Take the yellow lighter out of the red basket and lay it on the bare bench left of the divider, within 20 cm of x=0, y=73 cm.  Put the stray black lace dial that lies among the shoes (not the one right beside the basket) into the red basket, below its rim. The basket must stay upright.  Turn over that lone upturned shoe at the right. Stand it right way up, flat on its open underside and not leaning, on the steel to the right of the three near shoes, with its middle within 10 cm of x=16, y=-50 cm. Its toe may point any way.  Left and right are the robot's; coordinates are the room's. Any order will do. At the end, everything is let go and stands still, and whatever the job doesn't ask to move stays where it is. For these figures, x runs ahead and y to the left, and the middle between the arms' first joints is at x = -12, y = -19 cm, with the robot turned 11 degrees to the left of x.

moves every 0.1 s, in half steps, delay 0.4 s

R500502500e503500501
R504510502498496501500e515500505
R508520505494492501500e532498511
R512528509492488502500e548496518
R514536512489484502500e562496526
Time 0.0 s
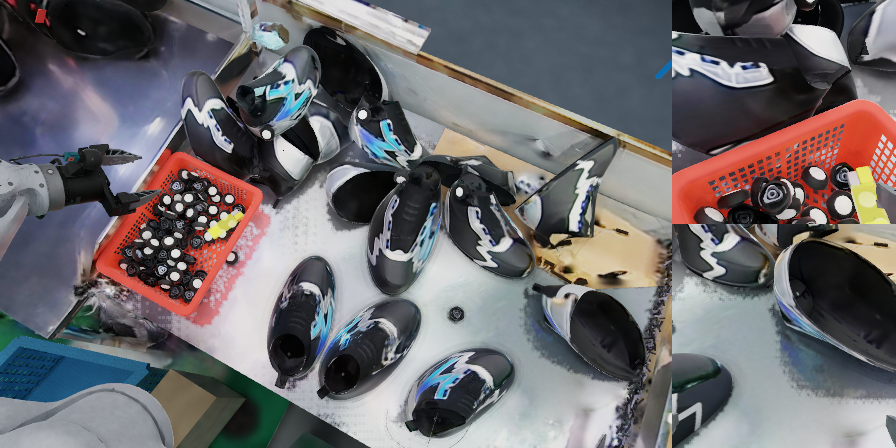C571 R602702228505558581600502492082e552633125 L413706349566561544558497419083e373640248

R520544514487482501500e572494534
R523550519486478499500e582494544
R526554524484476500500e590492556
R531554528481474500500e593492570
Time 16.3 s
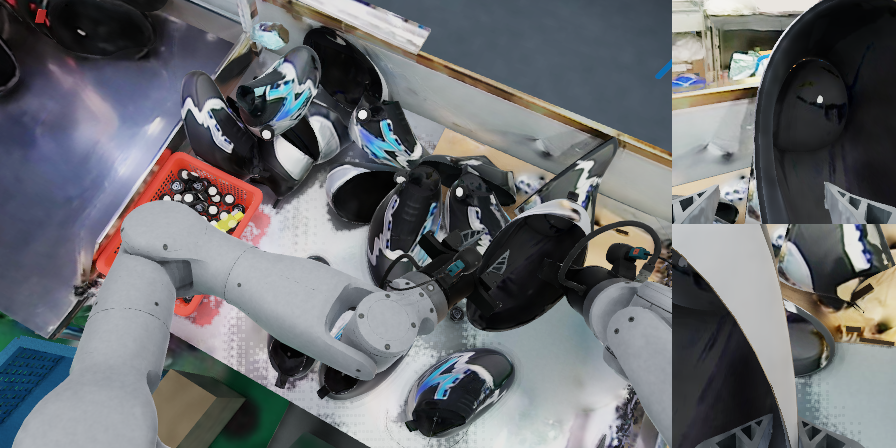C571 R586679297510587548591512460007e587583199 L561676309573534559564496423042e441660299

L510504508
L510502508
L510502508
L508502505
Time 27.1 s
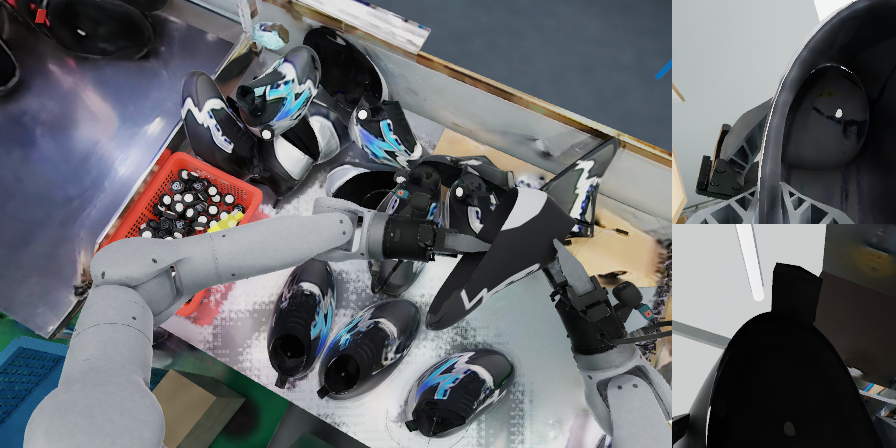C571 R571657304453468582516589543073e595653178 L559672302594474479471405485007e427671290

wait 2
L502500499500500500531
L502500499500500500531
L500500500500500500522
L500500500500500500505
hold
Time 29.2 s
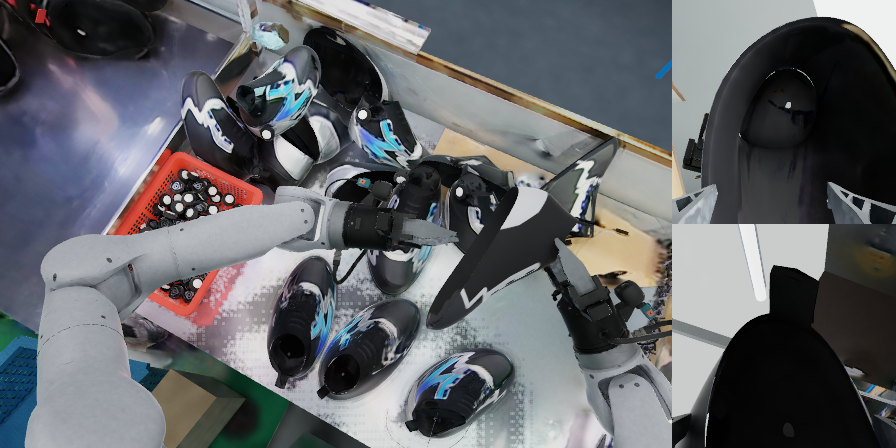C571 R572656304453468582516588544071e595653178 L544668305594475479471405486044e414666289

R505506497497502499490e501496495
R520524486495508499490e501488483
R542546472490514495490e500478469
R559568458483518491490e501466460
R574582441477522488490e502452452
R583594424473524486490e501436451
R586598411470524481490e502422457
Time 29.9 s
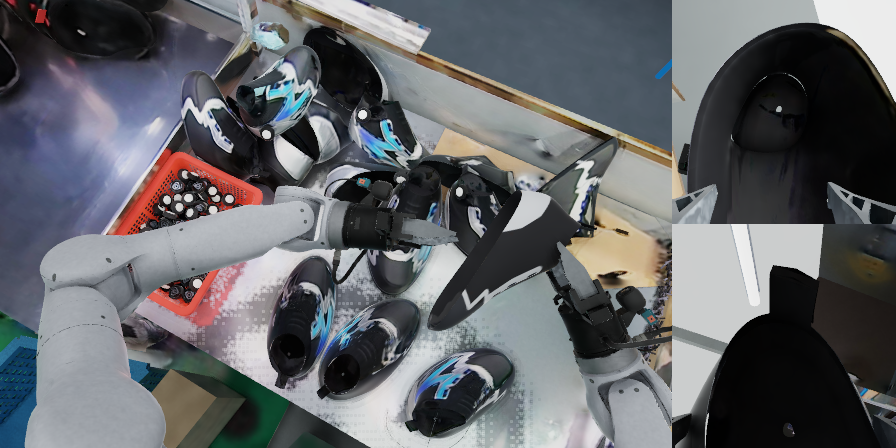C571 R575661302457471585519590540071e595650175 L544668306594475479471405486044e414666289

R584600400467524476490e503410466
R579594391464520471490e502400480
R569582390461512467490e503396498
R562562397465506465490e505394520
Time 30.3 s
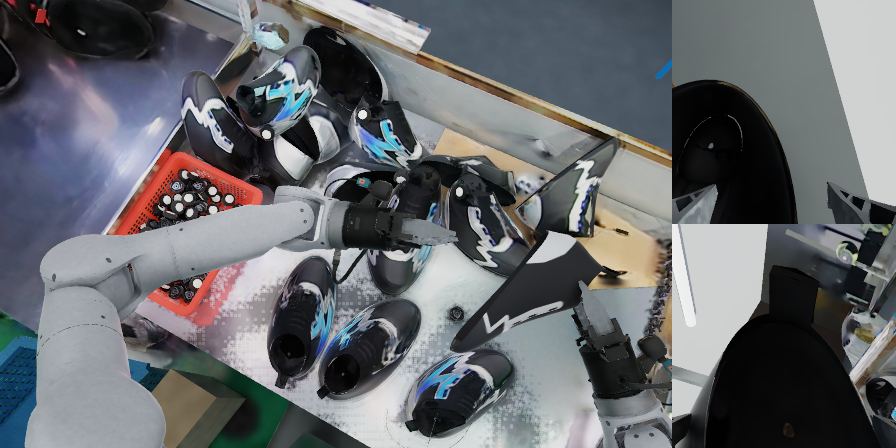C571 R591677289470489595533592521071e595639167 L544668306594475479471405486044e414666289

R545566400462500464490e507394547
R528570406459494466490e508406568
R514554426463486469490e505422579
R503546442467482473490e504438588
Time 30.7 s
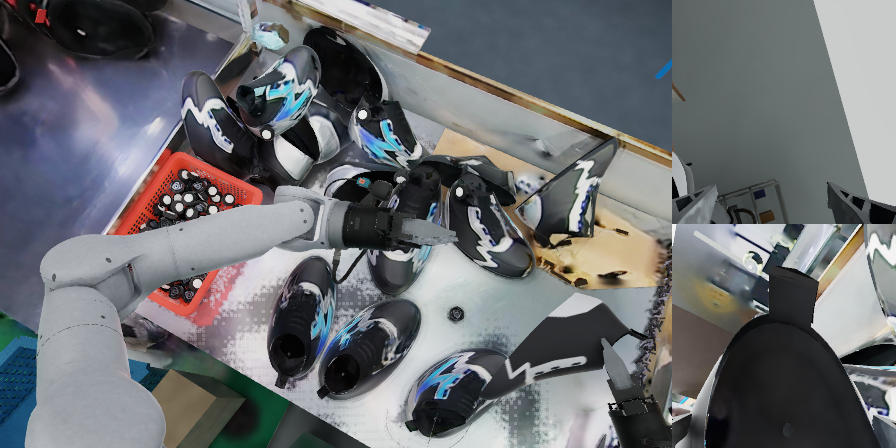C571 R605692269482514597553585497071e596621166 L544668306594475479471405486044e414666289

R492542456471478475490e502456592
R481542465474476481490e501470591
R478536476479478485490e499484583
R477532481484480489490e498492571
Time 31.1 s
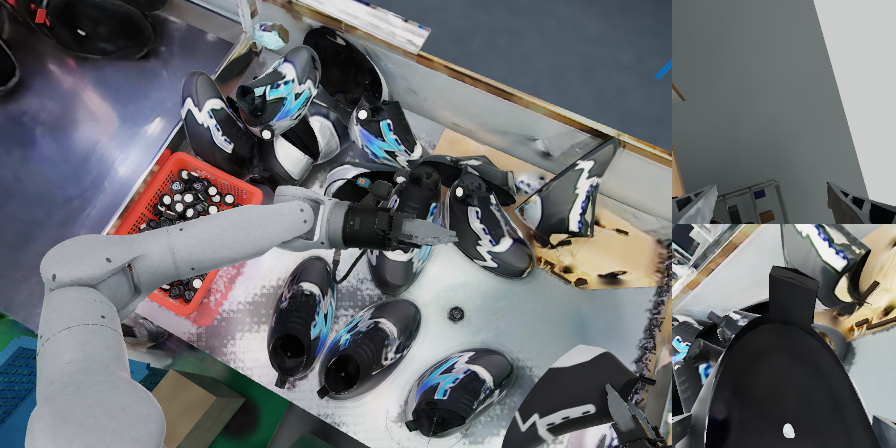C571 R610703254482541589571569482071e597606179 L544668306594475479471405486044e414666289

R478524487487484494490e498498555
R487516494491490496490e497500534
R495506499e499500514
hold
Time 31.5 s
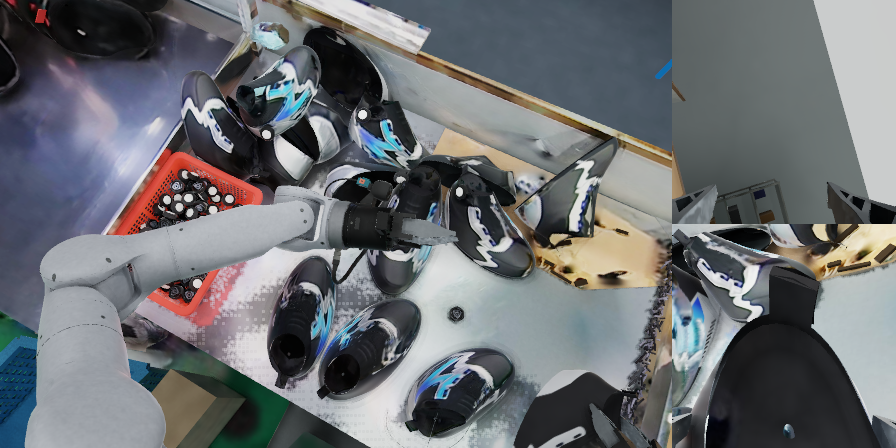C571 R606710248476555580581557485071e597601193 L544668306594475479471405486044e414666289

hold
hold
hold
R501510502491500489490 L501510497508502509500
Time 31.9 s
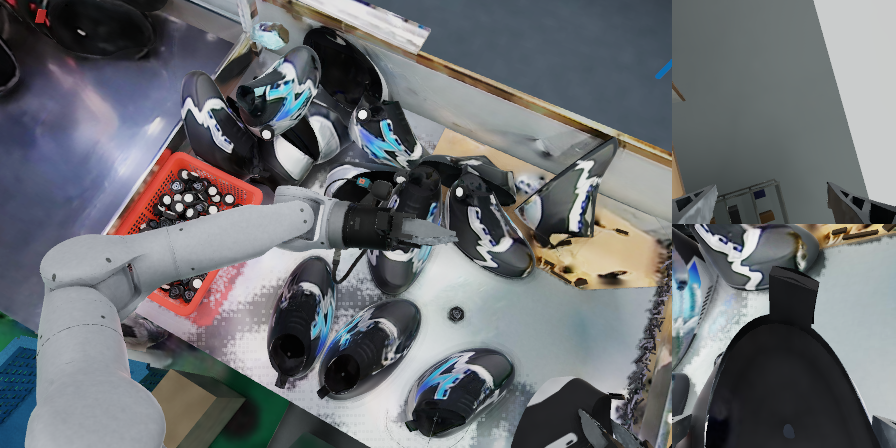C571 R604712247473559577582556486071e596601200 L544668306594475479471405486044e414665289

R501520502482502478490 L504520495517502520500
R496522500477502474490 L505522492520502525500
R495522499477502474490 L505522490519502524500
R495522499477502474490 L504522491519502524500
R496522500477500474490 L504524491520502525500
R492522502477500474490 L504522491520502525500
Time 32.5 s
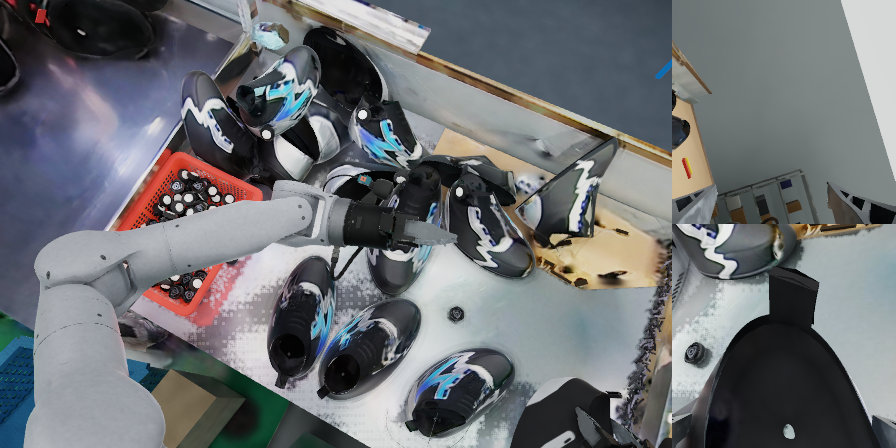C571 R605715247483569570588543479071e594597206 L544672305596488476483404477044e413663290

R494522501477502474490 L505522490519502524500
R491524501477500474490 L505522490519504524500
R494524501477500474490 L505522490520504525500
R492524502481500481490 L505520492522502524500
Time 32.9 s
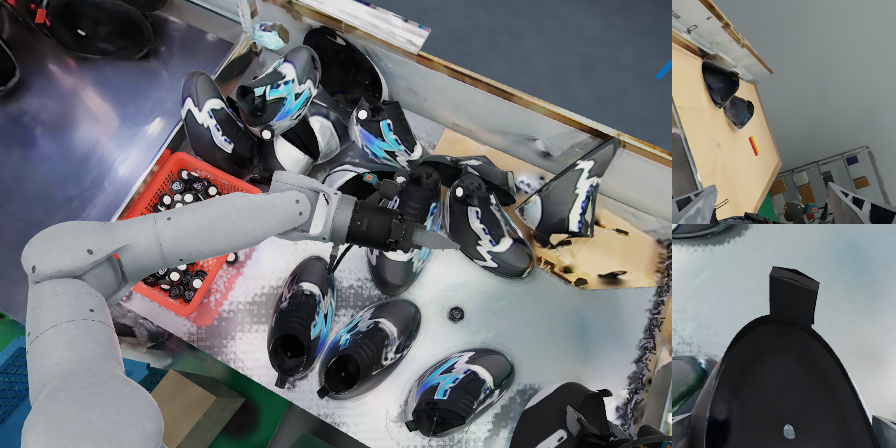C571 R605720247500581559594520472071e588594218 L545677304596510476500407464044e412659292

R492524502487500487490 L505520490519502524500
R496524500494500494490 L507522489519502524500
R496524500 L509520488519504524500
R502524499 L508520486519504524500
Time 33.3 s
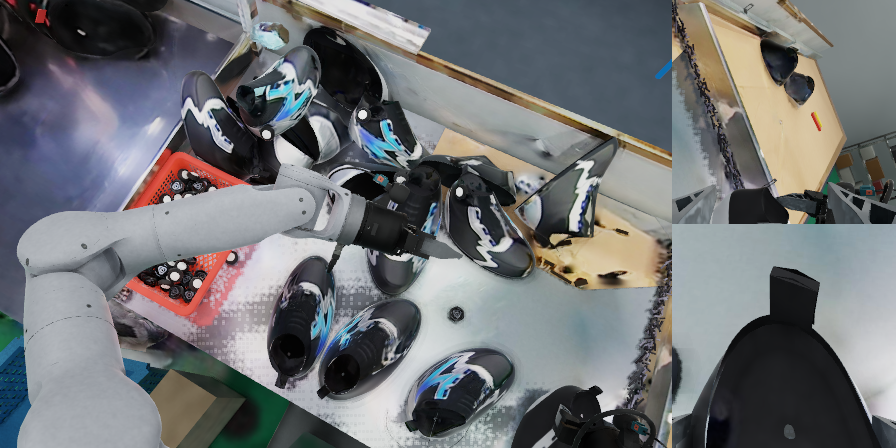C571 R605725247516587546595499468071e582594230 L546682303592531477516414451044e413656294

R502526499 L509520488519504524500
R502520499 L508520486519504524500
R502514499 L509520488519504524500
R502506499500500500514 L508520486519504524500
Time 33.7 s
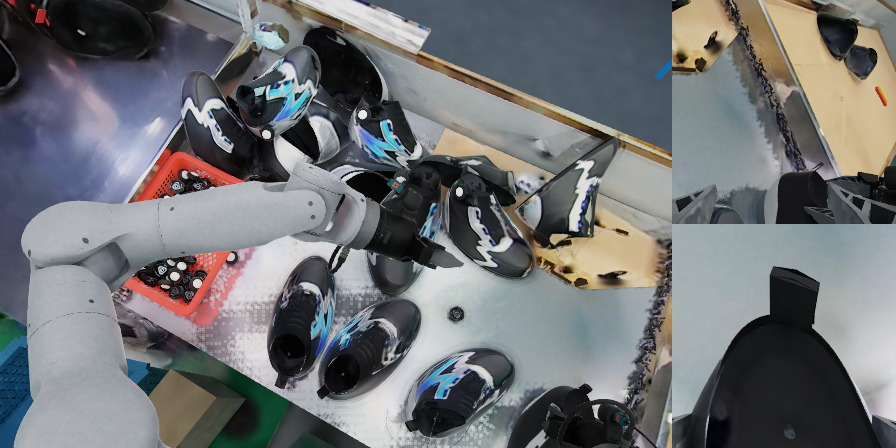C571 R604729247518588544595496469071e581597234 L547687302585550483531427440044e416653297

R502504499499500498512 L511520487519504524500
R503502501499500498511 L510520485519504524500
L510520485519504524500
R500490496e504488488 L508520486517504520500
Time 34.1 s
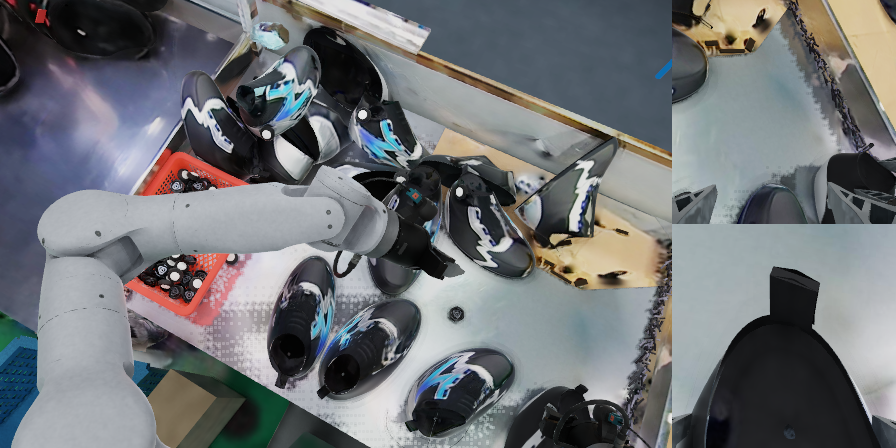C571 R604732247518588544595496469071e582600235 L547692301574567490542442430044e422651300

R497480490e501478486 L509518488514502520500
R500478488 L506516491512502516500
R499478491 L508512493511502514500
R499478494 L506514494511502514500
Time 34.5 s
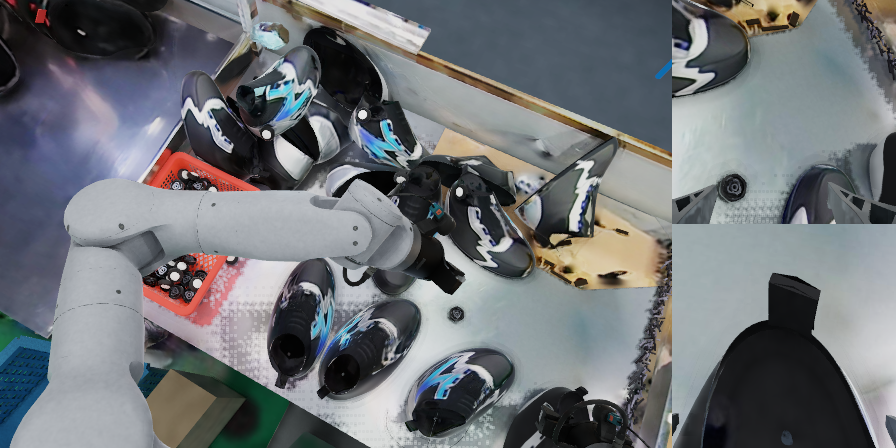C571 R604732247518588543595496470082e582599234 L548696299561579499549460423044e431649303

R500478496 L506512491510502513500
R501482495 L505512492507502512500
R502484496 L504510495506502510500
R503484498 L504510495508502509500
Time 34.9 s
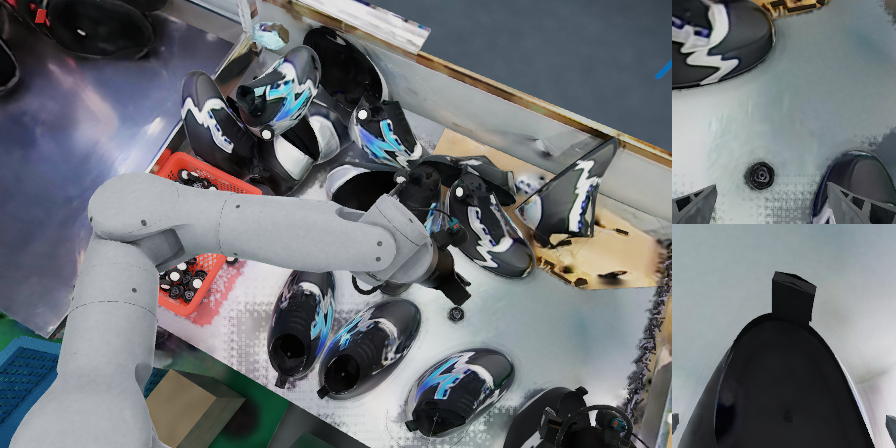C571 R603728245518588543595496469082e581596233 L549699298552585505553473420044e438648304

R503484501 L504510495507500508500
R503486501 L503510493505500509500
R502488499 L502508496505500509500
R503488498 L504508495506502506500
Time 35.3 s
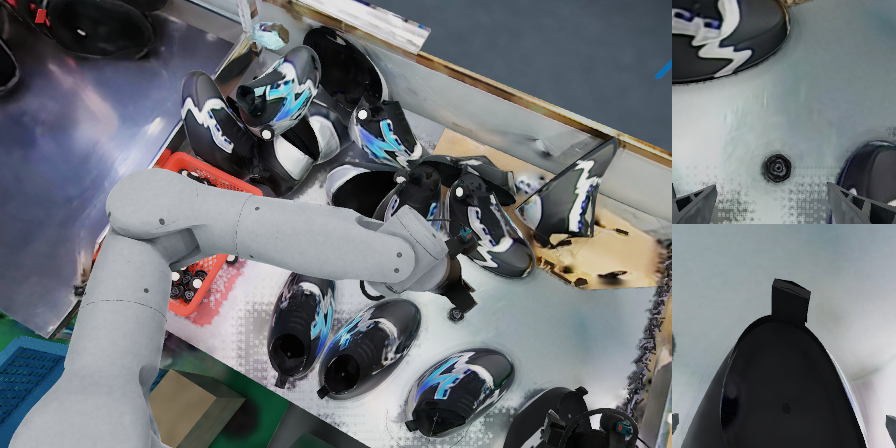C571 R603725244518588543595496469082e580593232 L549700298546588509554481418044e443647305

R503492498 L502506496
R503492501 L502508496503500505500
R502492499 L502506499504500507500
R502490499 L504506495504500507500
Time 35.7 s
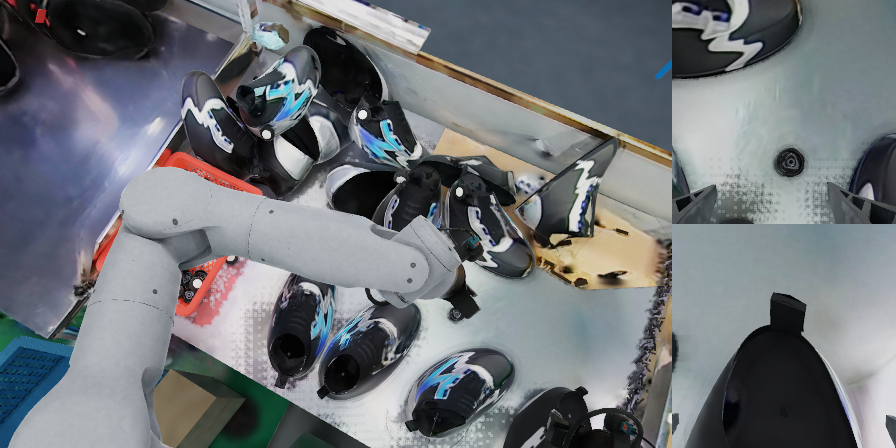C571 R603722244518588543595496469082e579591231 L550702297541590513554488417044e447646305

R503490498 L503508498504500507500
R504490500 L504508495503502505500e518480503
R504490500 L502508496505500504500e516476504
R502490499 L502506499506500506500
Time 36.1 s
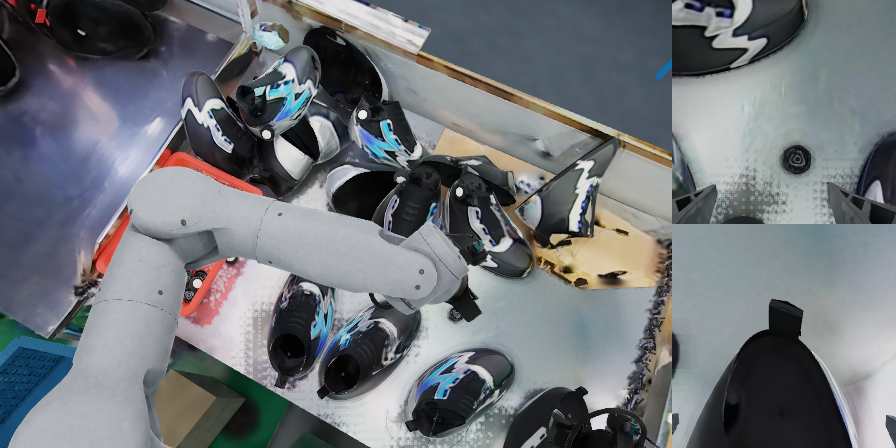C571 R604721244518588543595496469082e578589231 L550703297537591516555492417044e450645305

R502490499 L501506497504502507500
R502490499 L502506499504502507500
R502494499 L502506499
L502504496e505490501
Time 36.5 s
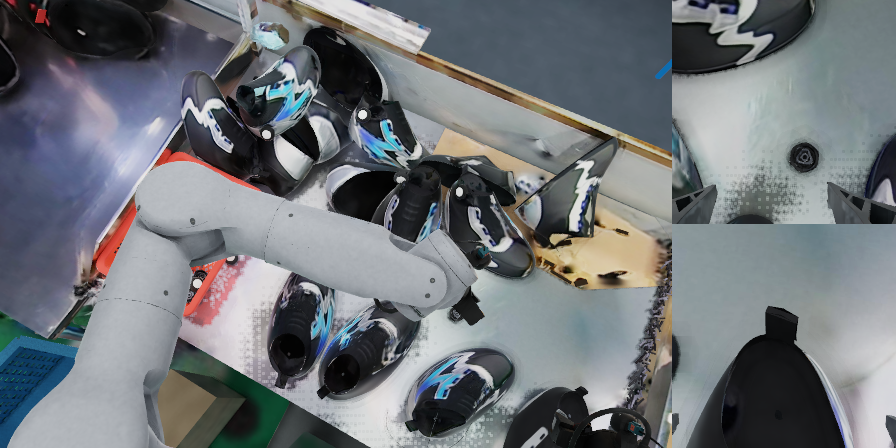C571 R604719244518588544595496469082e577588230 L550704297534592519555497416044e453642305

Le501490502
hold
hold
hold
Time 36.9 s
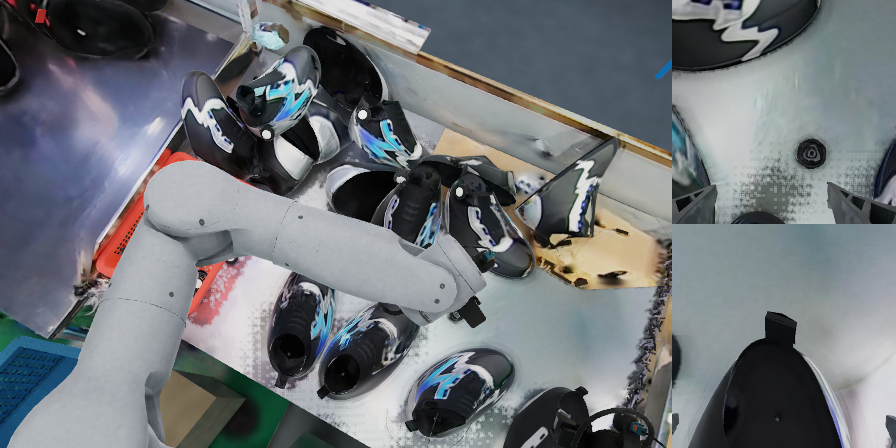C571 R604718244518588544595496469082e577587230 L550705297531593520554500416044e455641305

hold
L504514500e502510496
L513548499499498498500e510538489
L521592492e516568476
L521624480e520588464
L515634470e518592456
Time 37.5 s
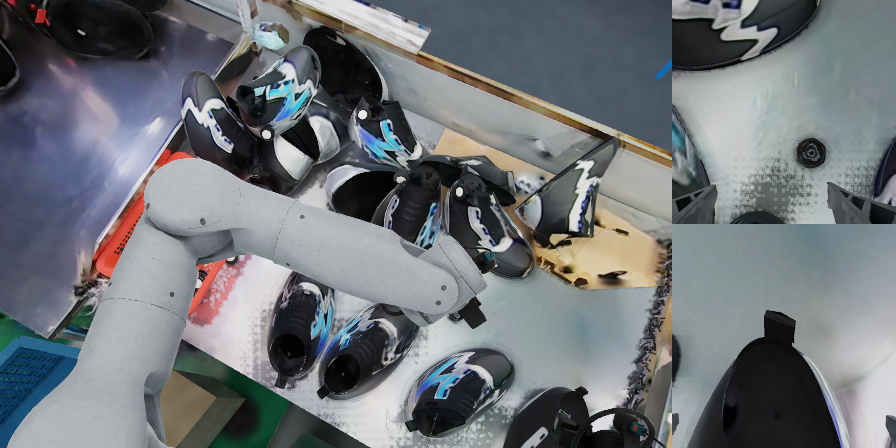C571 R604718244518588543595495469082e576587230 L551705297531593520554500416044e456643304

L506620464e514580457
L499582468498502504500e509552469
L497536483e505522485
L500508496
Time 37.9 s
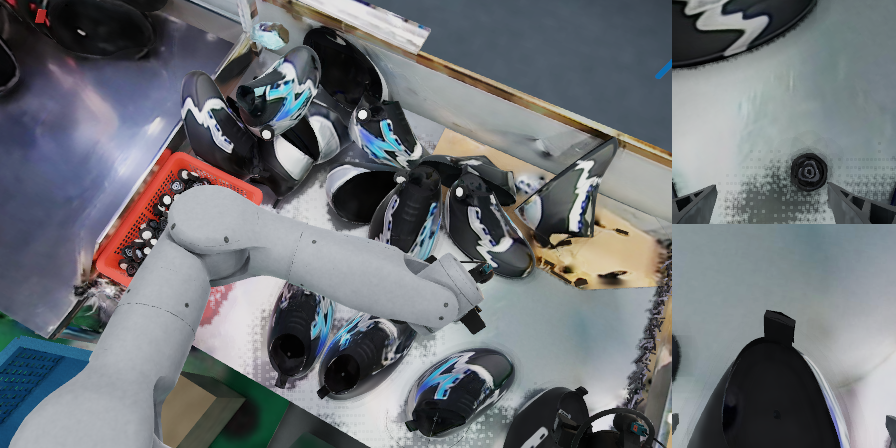C571 R604718244518588543595495469082e576587230 L556726295533592521555500416044e458654300

hold
hold
hold
L509524495
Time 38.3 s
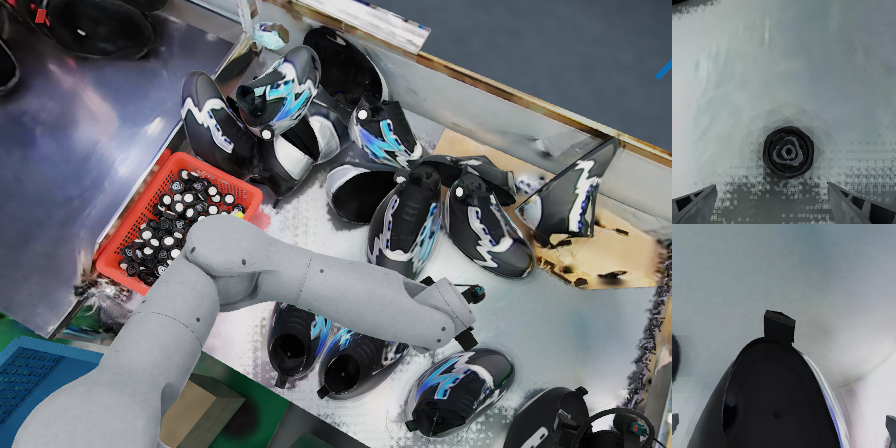C571 R604718244518588543595495469082e576587230 L555737292531593520554500416044e460663295

L516550488
L514560492
L514554503
L511540510
L509532506
L507522503
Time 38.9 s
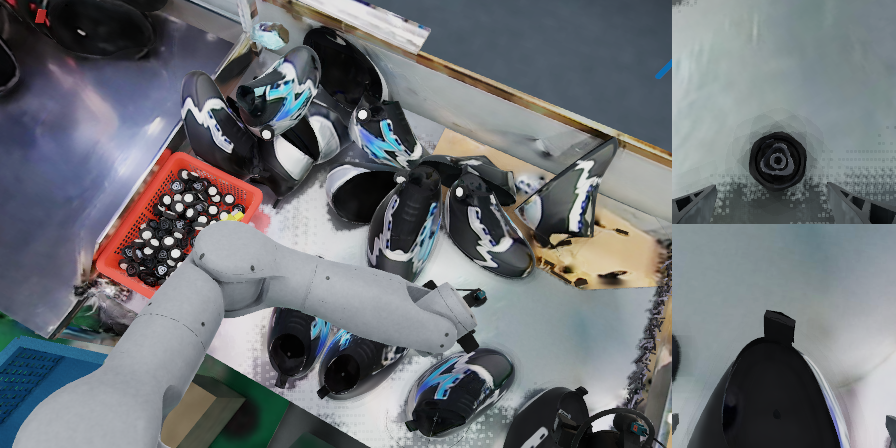C571 R604718244518588543595495469082e576587230 L558744290532593520554500416044e463665293

L504514502
L501506502500500500460
L497506499500498500460
L496506498500500500471
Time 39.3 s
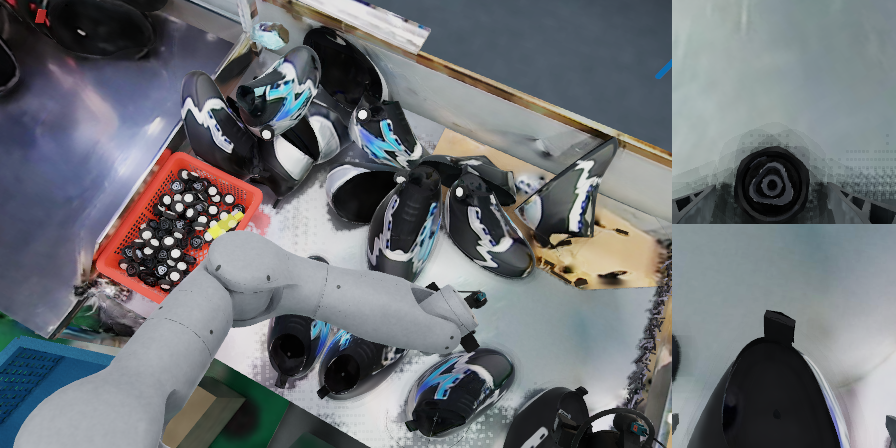C571 R604718244518588543595495469082e576587230 L560750292531593520554500416044e466667290

L496504498498500501473
L496504498499500503473
L495506499499500503473
L492458498
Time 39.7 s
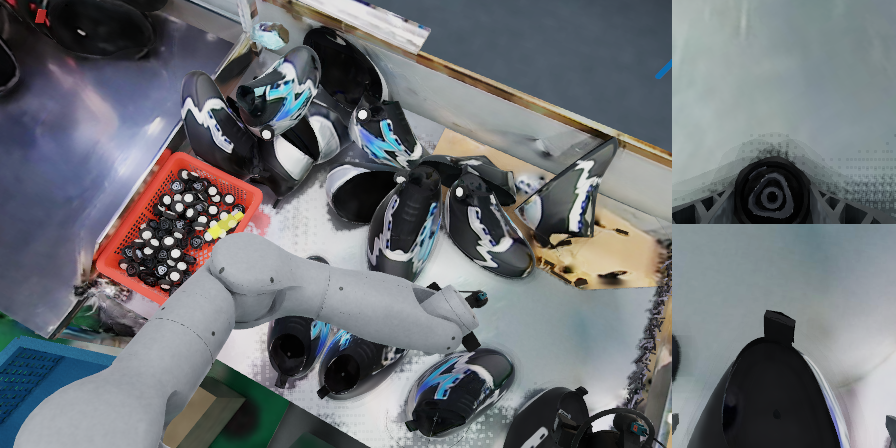C571 R604718244518588543595495469082e576587230 L561751292532592521554500416028e467667290

L488410500
L500374507
L501372509
L500374507
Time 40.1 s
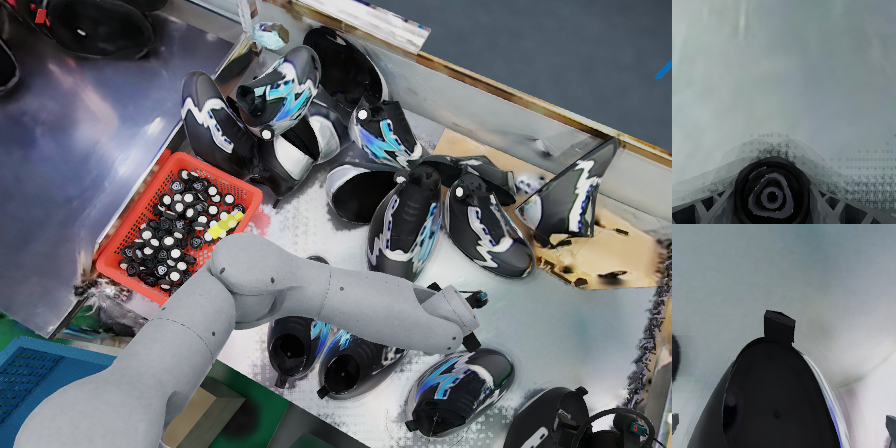C571 R604718244518588543595495469082e576587230 L559749291529594520554500416028e466665291

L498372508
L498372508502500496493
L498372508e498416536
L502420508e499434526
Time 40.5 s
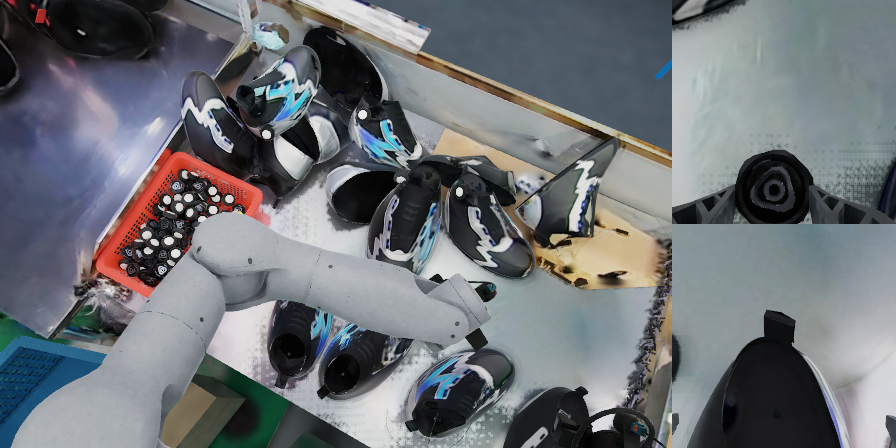C571 R604718244518588543595495469082e576587230 L558729291529594519554500416017e463660296

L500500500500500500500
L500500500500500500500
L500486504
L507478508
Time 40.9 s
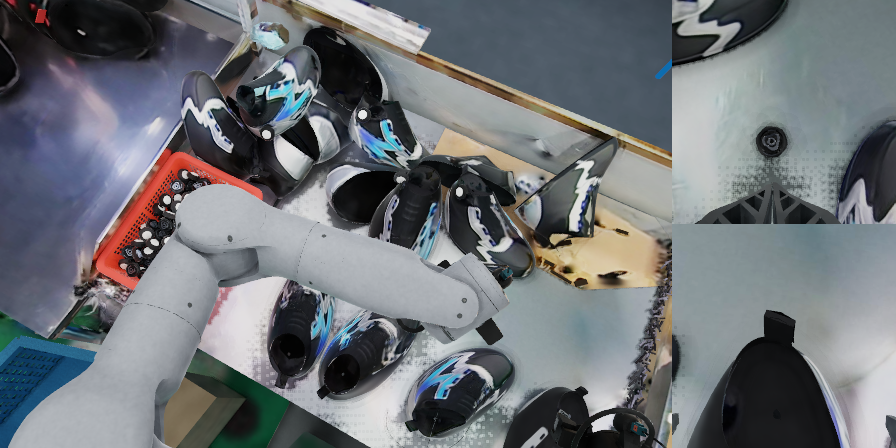C571 R604718244518588543595495469082e576587230 L557704292531593519554499416000e462649301

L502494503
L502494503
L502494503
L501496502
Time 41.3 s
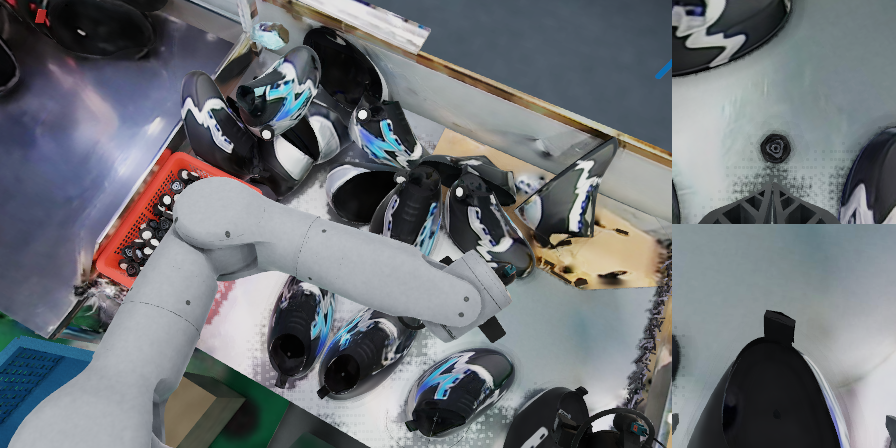C571 R604718244518588543595495469082e576587230 L557705291531593519554499416000e462647302

hold
hold
L501528502500500500540
L501560502502500499540
L496580498499500503534
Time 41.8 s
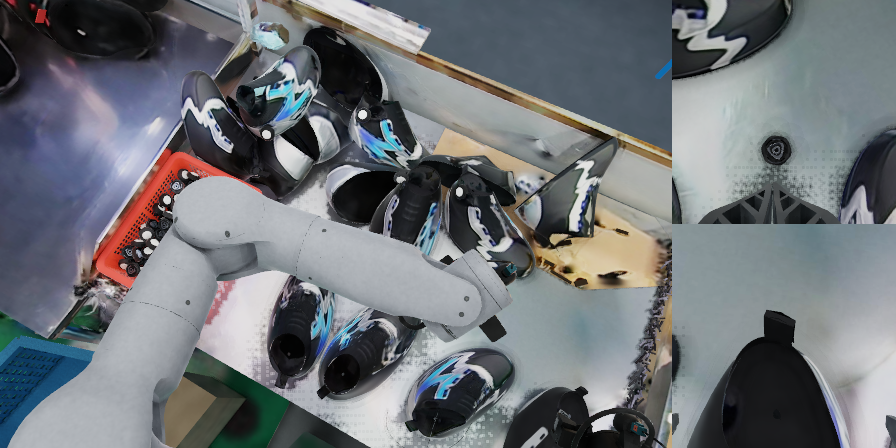C571 R604718244518588543595495469082e576587230 L557704291531593519554499416000e462648302

L497580495499500503514e503516493
L500578496e505514492
L498572497
L497548495
L499538494
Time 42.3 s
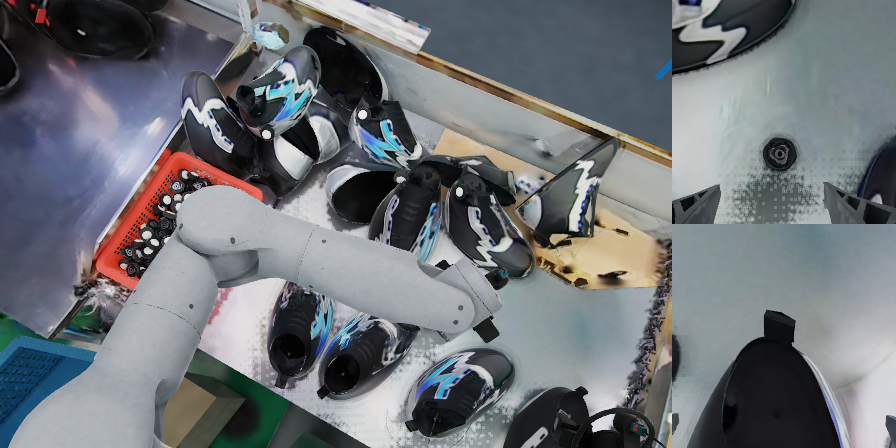C571 R604718244518588543595495469082e576587230 L558716292532593520555499416044e462651300

L501536497
L500540496
L500532496
L500526496
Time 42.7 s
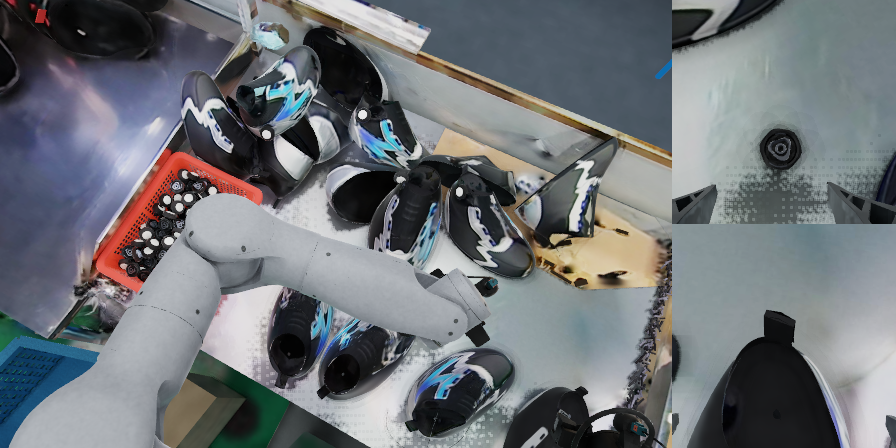C571 R604718244518588543595495469082e576587230 L558726292532593521554500416044e463654299

L500520496
L500518496
L500516496
L500516496
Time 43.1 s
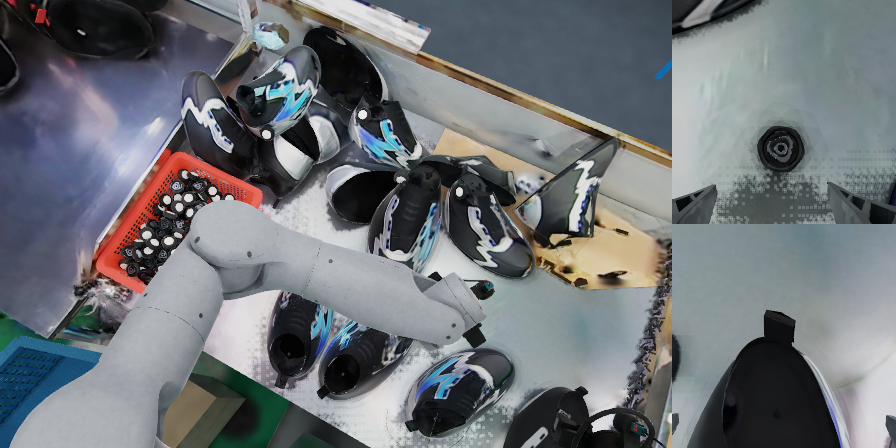C571 R604718244518588543595495469082e576587230 L558732292531593521554500416044e463656298

L500514496
L501514495
L500510496
L500506496
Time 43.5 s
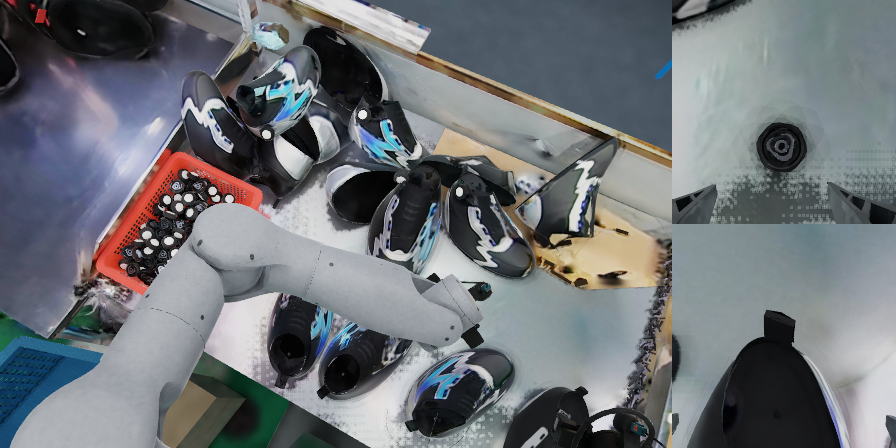C571 R604718244518588543595495469082e576587230 L558735292531593521554500416044e463657297

L501504497
L501504497
L500504496
L500502496
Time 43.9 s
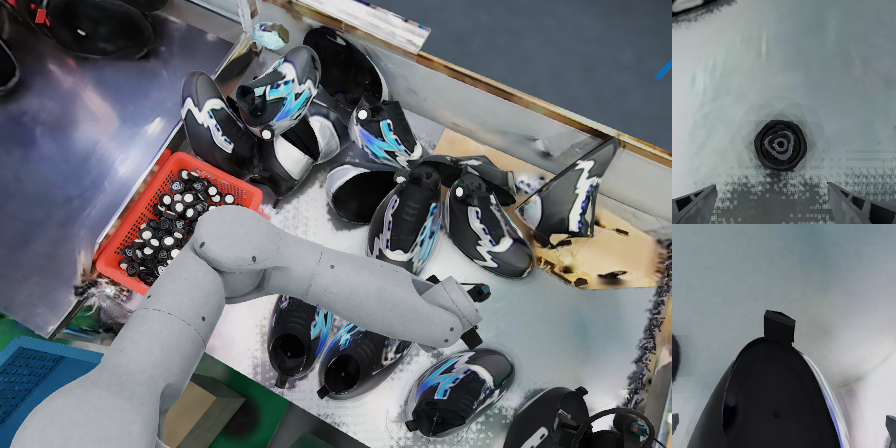C571 R604718244518588543595495469082e576587230 L558737292531593521554500416044e463658297

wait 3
L512524500501500497500
L520542502
L511542503
L510532505
L510530508
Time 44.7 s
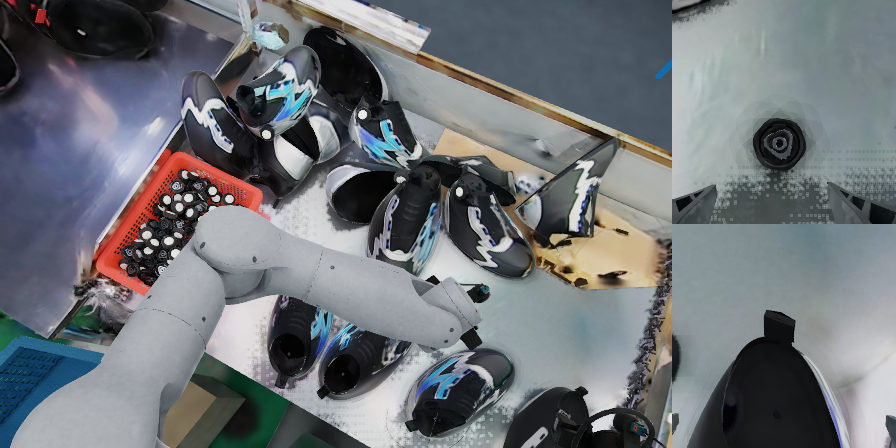C571 R604718244518588543595495469082e576587230 L559738292533592521554500416044e464659296

L507528508
L503520505
L503516505
L505514504
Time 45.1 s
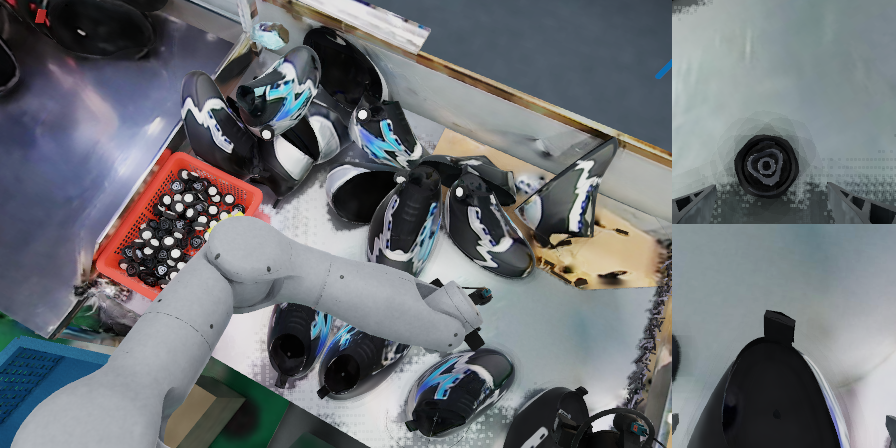C571 R604718244518588543595495469082e576587230 L562745293533592520554500416044e467661294

L503512505
L502512503
L502510503
L502510503
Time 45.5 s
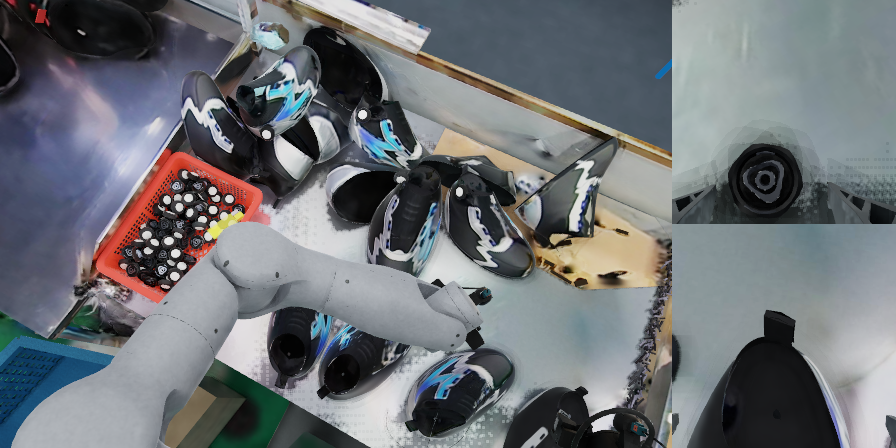C571 R604718244518588543595495469082e576587230 L563749294532592521554500416044e469662292

L502510503
L499508503499498503460
L496508500499498503460
L495508496498500501471
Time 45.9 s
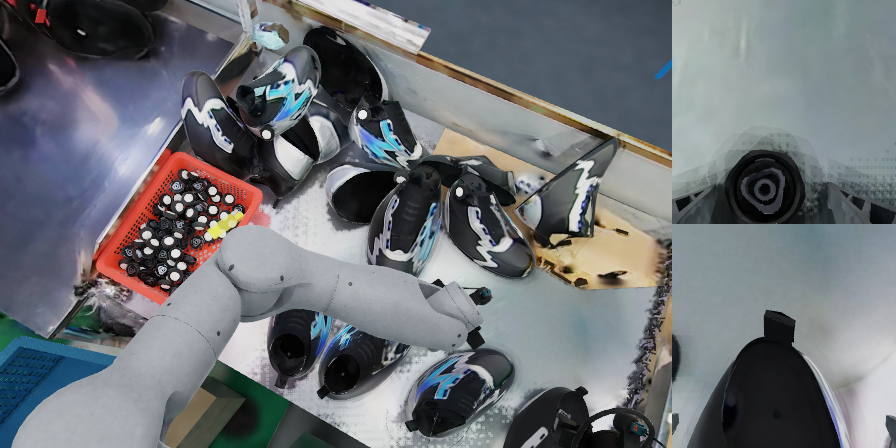C571 R604718244518588543595495469082e576587230 L563751294533592521554500416044e470663291

L493506497498500501473
L493506497498500501473
L492506498498500501473
L492506498
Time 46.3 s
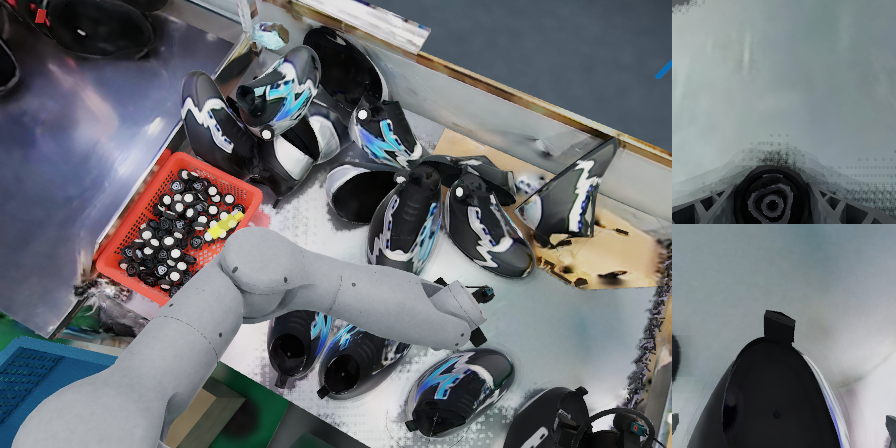C571 R604718244518588543595495469082e576587230 L564751295533592521555500416028e471663291

L493506500
L495506499
L495506499
L493506500
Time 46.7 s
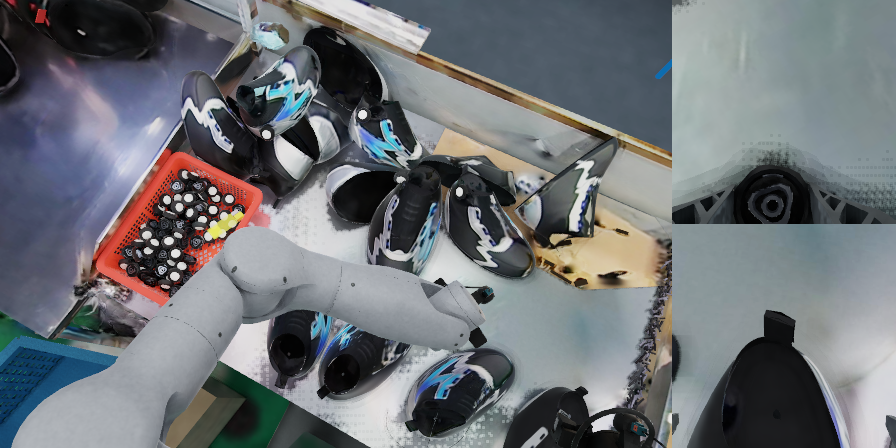C571 R604718244518588543595495469082e576587230 L564751294533592521555499416028e471663291

L495506499
L495506499
L495506499
L496506500
L495506499
L495506499
L495506499
L495506499
L495504499499500503514
L495504499499500503511
L493504497499500503509
L490502499
L492502498
L496504500
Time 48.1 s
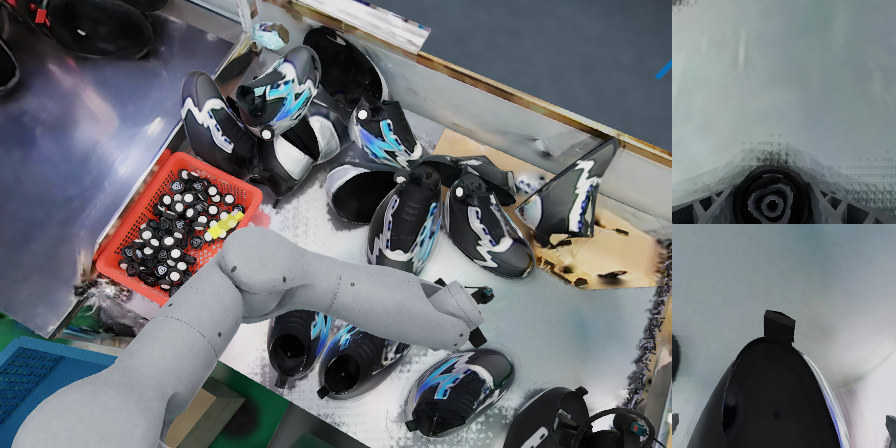C571 R604718244518588543595495469082e576587230 L564750294533592520554499416037e470663291

L497502502
L496502500
L496502500
L497502502
